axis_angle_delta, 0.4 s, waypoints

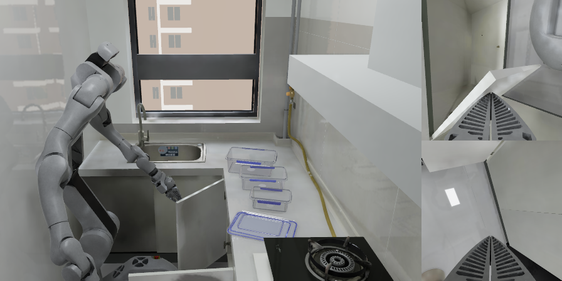R 187 -673 -93, 44 -16 -88, 83 -30 47, 0. L 299 314 -95, 61 4 -79, -79 -5 -61, 0. Base. Camera 437 -1584 978, 2 94 -34, 100 -2 0

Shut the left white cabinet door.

right position: 0.0 0.0 0.0
left position: 8.8 -5.8 0.2; rotation: 0.09 -0.87 -0.48 3.1
base: 0.0 0.0 0.0
